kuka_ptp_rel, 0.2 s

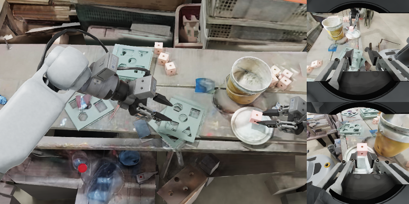R joints -43 21 3 85 41 -6 -62, 491 -276 56, 33 77 -54, 92 -39 1, 29. L joints -5 -47 33 -87 -39 22 70, 477 13 159, -12 -80 -59, -99 15 0, 45. Camera 107 79 860, 50 -3 -87, -7 -100 0

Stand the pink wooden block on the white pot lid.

R: PTP_REL {A1 -0.05, A2 2.29, A3 -0.16, A4 -2.36, A5 -2.10, A6 1.29, A7 -0.65}
R: GRIP(18.6)
L: PTP_REL {A1 -0.89, A2 0.03, A3 1.47, A4 0.27, A5 -1.05, A6 -0.65, A7 -0.55}
L: GRIP(46.0)
